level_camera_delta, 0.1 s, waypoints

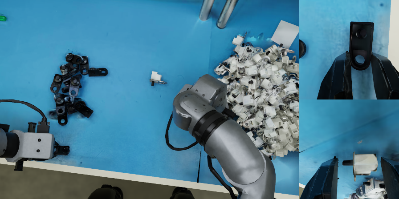R 151 824 93, 27 93 -25, 62 4 79, 41. L -209 820 45, 57 82 -3, -5 -1 -100, 19. Camera 837, 0 98 19, 100 0 0

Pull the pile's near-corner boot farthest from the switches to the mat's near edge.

R504496505503501499501 L500501497499500500481
